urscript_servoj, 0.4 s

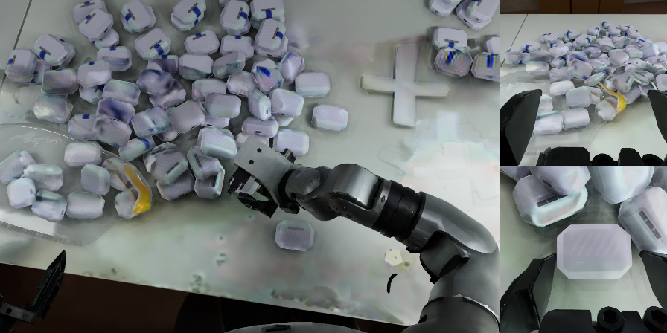R joints -47 -35 53 -7 62 54 -14, 275 -4 22, 37 47 -80, 80 -60 1, 66. L joints 14 17 73 -39 -19 47 -82, 164 276 181, 90 -35 -27, -36 -93 3, 81. Camera 83 15 732, 28 -2 -96, -8 -100 0
servoj([-0.8206, -0.6047, 0.9187, -0.1301, 1.0843, 0.9401, -0.2464]) # right
rq_move(48) # right
servoj([0.2398, 0.3033, 1.2769, -0.6860, -0.3314, 0.8209, -1.4324]) # left
rq_move(0) # left

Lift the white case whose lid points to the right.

servoj([-0.8093, -0.5976, 0.9311, -0.1232, 1.0754, 0.9336, -0.2426]) # right
rq_move(49) # right
